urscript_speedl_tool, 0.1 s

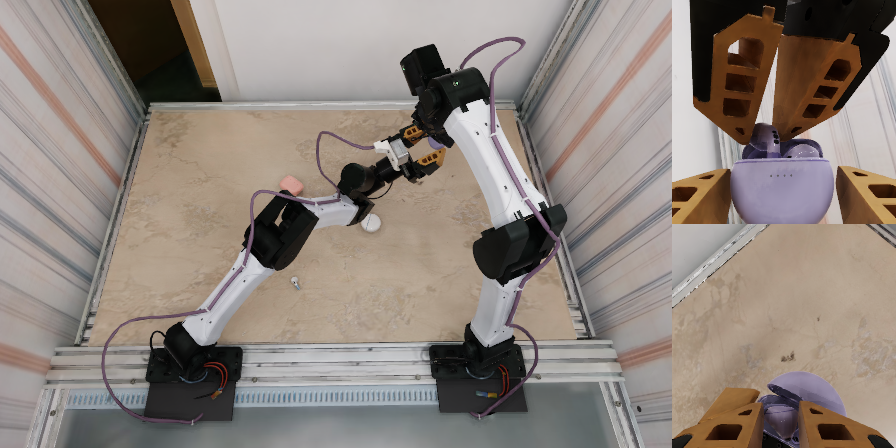R 217 651 594, 30 80 52, 75 14 -64, 15. L 209 688 588, 79 -56 24, 39 16 -91, 49. Camera 939, 0 87 49, 100 0 0

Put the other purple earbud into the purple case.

speedl(in_tool([-0.009, -0.006, 0.012, -0.02, -0.02, -0.02]), a=5) # right
rq_move(224) # right
speedl(in_tool([0.000, 0.000, 0.000, 0.00, 0.00, 0.00]), a=5) # left
rq_move(238) # left
